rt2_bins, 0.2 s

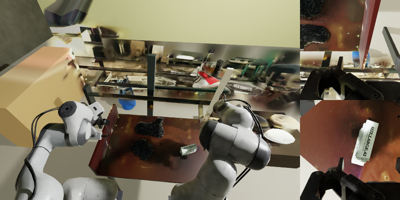R 411 -392 167, -24 54 -81, 77 61 18, 88. L 343 308 375, 44 1 -90, -1 100 1, 88. Camera -126 -27 1081, 70 4 -71, 8 -100 2

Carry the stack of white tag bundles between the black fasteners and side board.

0 129 129 103 144 154 109 0 128 128 128 128 128 128 0
